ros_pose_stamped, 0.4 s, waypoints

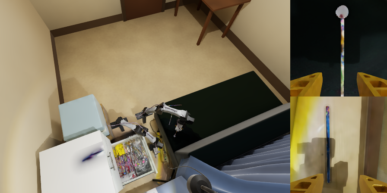R 402 124 -20, 25 -23 -94, -1 -97 23, 42. L 337 437 363, 23 -18 -96, -76 -65 -6, 39. Camera 609 -64 1914, -43 17 -89, 36 93 0
right_pose: {position: {x: 0.4020, y: 0.1243, z: -0.0199}, orientation: {x: 0.985, y: 0.008, z: 0.124, w: 0.116}}
right_gripper: {position: 0.0415}
left_pose: {position: {x: 0.3372, y: 0.4366, z: 0.3626}, orientation: {x: 0.895, y: -0.420, z: 0.146, w: 0.033}}
left_gripper: {position: 0.0393}

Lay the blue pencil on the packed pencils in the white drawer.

right_pose: {position: {x: 0.4022, y: 0.1268, z: -0.0467}, orientation: {x: 0.983, y: 0.015, z: 0.137, w: 0.122}}
right_gripper: {position: 0.0417}
left_pose: {position: {x: 0.3371, y: 0.4364, z: 0.3622}, orientation: {x: 0.895, y: -0.420, z: 0.146, w: 0.034}}
left_gripper: {position: 0.0395}
